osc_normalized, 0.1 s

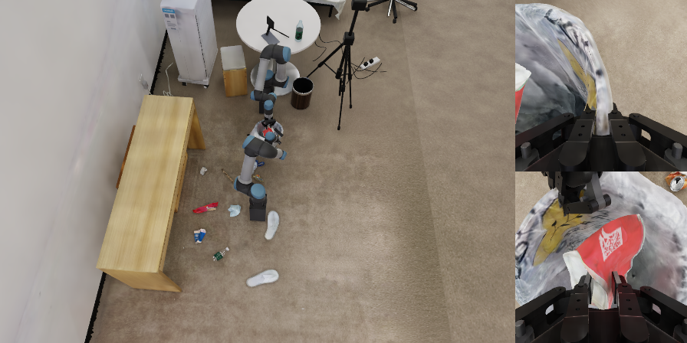R -47 -75 424, -4 14 -99, 97 26 0, 21. L -132 14 361, -24 -42 -88, -75 65 -11, 7. Camera -81 1750 3136, 3 -45 -89, -100 -7 0

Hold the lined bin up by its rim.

[0.002, 0.000, -0.037, 0.000, 0.000, 0.000, 0.99, 0.000, 0.000, 0.000, 0.000, 0.000, 0.000, 0.99]
